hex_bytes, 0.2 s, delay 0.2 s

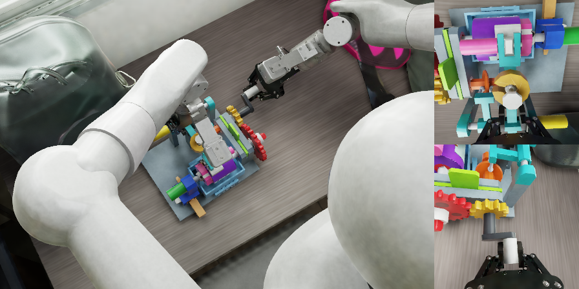R 81 1138 512, -69 68 -24, -54 -26 80, 18. L -64 1098 413, 0 100 0, -83 0 -56, 20. Camera 1220, 0 95 32, 100 0 0

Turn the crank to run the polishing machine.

8267DE7DD800800800FFF8057F47FA800800800B97
